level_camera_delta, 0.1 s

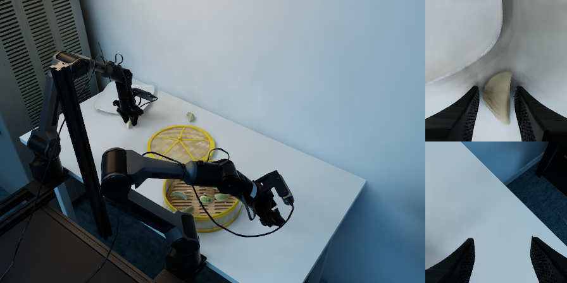R 171 814 689, 62 77 14, 23 -1 -97, 57. L -339 962 1306, 2 100 4, 85 0 -53, 37. Camera 978, 0 63 77, 100 0 0

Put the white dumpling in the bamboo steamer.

R500500500500500500501 L499503500501501500463
